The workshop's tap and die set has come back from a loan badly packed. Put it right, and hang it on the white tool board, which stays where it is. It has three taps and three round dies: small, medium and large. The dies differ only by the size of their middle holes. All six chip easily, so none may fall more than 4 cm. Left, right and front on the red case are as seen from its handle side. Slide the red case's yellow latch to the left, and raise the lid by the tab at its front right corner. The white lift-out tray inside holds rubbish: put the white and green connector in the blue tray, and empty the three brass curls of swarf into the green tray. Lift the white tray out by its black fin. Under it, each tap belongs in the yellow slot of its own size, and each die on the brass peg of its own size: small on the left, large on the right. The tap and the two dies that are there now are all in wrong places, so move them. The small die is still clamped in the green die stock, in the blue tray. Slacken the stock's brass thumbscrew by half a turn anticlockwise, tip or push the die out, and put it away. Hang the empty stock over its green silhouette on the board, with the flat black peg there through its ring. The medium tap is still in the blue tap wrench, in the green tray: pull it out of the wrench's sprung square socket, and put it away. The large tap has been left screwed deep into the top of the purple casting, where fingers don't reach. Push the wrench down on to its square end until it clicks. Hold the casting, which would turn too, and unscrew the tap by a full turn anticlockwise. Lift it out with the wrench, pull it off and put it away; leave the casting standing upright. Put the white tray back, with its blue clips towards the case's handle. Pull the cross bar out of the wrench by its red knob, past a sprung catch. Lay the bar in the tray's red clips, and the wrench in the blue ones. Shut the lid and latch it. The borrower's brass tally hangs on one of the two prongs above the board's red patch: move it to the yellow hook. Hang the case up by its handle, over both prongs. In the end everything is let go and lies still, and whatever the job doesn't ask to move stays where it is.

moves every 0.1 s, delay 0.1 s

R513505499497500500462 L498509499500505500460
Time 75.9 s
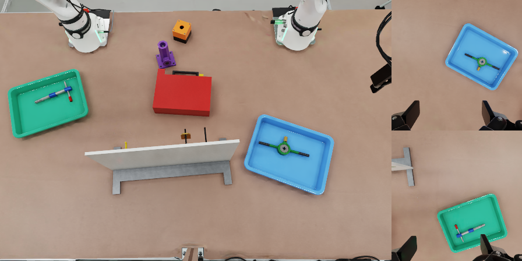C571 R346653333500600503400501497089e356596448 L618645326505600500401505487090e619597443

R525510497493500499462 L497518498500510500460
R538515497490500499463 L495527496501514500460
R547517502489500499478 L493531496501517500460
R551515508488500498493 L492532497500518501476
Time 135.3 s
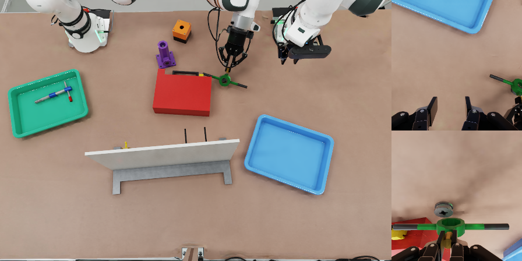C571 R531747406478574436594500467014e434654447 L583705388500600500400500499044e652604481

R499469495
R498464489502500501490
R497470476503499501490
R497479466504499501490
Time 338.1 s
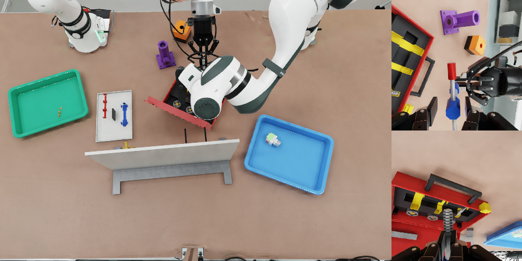C571 R503730404504571430600500506013e405611454 L503711385501565576494424565044e586626406

L504500506497501502500
L504500505497501502500
L504500505497501502500
L505500506497501501500
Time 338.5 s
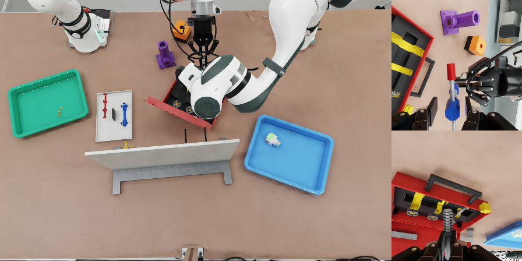C571 R503730404504571430600500506013e405611454 L503711385500566575495425566044e586625407

L505501506
L505503506
L504504503
L502504501
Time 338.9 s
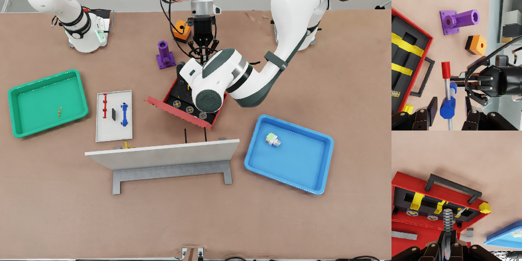C571 R503730404504571430600500506013e405611454 L504710387500567574496426567044e587623409

L501503499
L500502497
L499501497
L498501498
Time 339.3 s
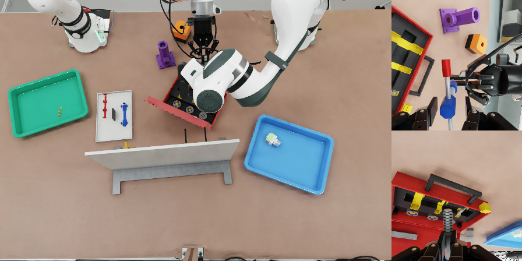C571 R503730404504571430600500506013e405611454 L504711387500567574496426567044e588622409

L498501498
L498501499
L498501498
L498501498
L498501498
L498501498
L498501498
L498501498
L499501498
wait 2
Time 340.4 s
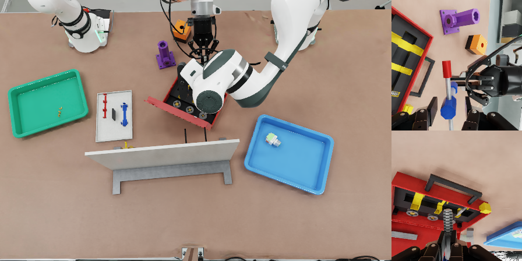C571 R503730404504571430600500506013e405611454 L504711386500567574496426567044e587623409

hold
hold
L502499501500500499460
L501499501500500499460
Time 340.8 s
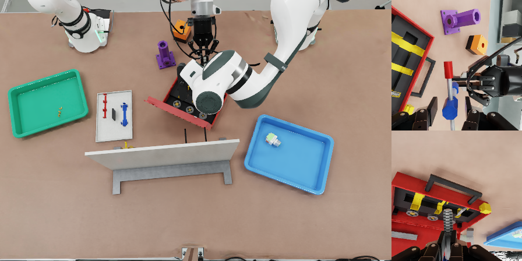C571 R503730404504571430600500506013e405611454 L504711386500567574496426567043e587623409

L501499501501500500460
L501498501501500500475
L501498501501500500479
L501498501501500500479
